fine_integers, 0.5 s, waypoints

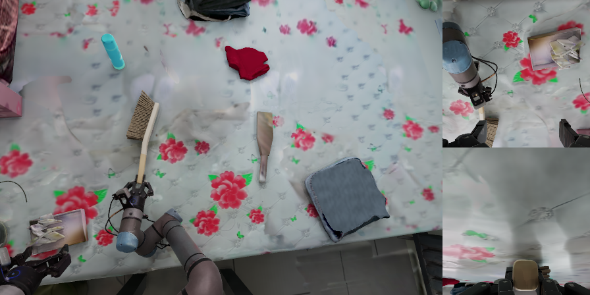R 612 195 69, 86 -3 -50, 3 100 0, 28. L 369 372 426, 48 1 -88, -1 100 1, 88. Camera 458 -4 1242, 25 -14 -96, -2 -99 14
61169,19512,6877,339,20957,-197,2762,36943,37178,42584,-105,26454,100,8759

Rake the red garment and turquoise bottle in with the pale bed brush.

68411,19820,6324,-85,21032,222,0,36944,37178,42586,-105,26454,100,8760
